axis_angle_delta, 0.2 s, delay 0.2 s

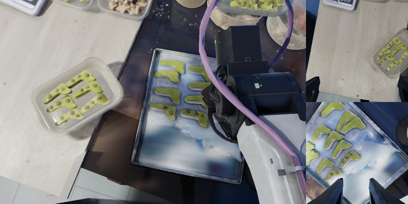R 327 -184 185, 22 -9 -97, -71 -69 -10, 29. L 278 300 328, 47 2 -88, 2 -100 -1, 90. Camera 156 -74 756, 26 6 -96, 21 -98 0

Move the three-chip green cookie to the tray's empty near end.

right position: 1.3 2.7 -4.6; rotation: 0.17 0.25 -0.95 15.2; gripper: 2.8
